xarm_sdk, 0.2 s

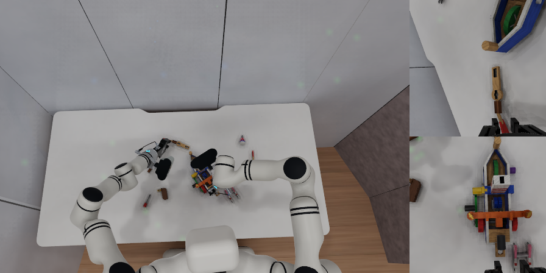R 293 -36 132, 0 0 -100, 53 -85 0, 29. L 513 172 48, 59 -35 -72, -60 40 -69, 22. Camera 68 22 1350, 34 -1 -94, -3 -100 0
right.set_servo_cartesian([292.6, -35.7, 132.3, 179.7, -0.1, 32.3])
right.set_gripper_position(403)
left.set_servo_cartesian([513.0, 172.2, 48.2, -136.4, 1.4, -122.3])
left.set_gripper_position(302)

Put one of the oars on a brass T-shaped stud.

right.set_servo_cartesian([292.7, -35.5, 132.5, 179.7, -0.2, 32.4])
right.set_gripper_position(418)
left.set_servo_cartesian([520.8, 155.5, 33.4, -136.4, 1.5, -122.6])
left.set_gripper_position(289)
